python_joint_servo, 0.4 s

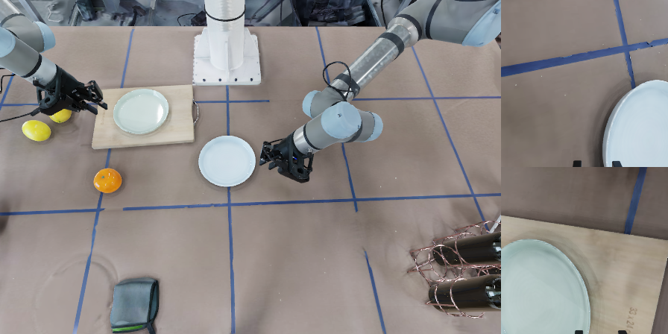R joints 36 -104 108 -35 126 60, 285 -415 84, -8 35 -93, 22 -91 -36, 35. L joints -40 -126 -73 -139 -132 -63, 495 113 64, -9 -45 -89, -22 -86 46, 30. Camera 853 4 825, -42 7 -91, 6 100 5
right.servo_j([0.621, -1.811, 1.881, -0.619, 2.193, 1.039])
right.gripper.move(0.035)
left.servo_j([-0.700, -2.202, -1.269, -2.418, -2.297, -1.095])
left.gripper.move(0.030)

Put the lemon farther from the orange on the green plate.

right.servo_j([0.638, -2.024, 2.215, -0.985, 2.062, 0.948])
right.gripper.move(0.076)
left.servo_j([-0.858, -2.038, -1.321, -2.765, -2.381, -1.312])
left.gripper.move(0.042)
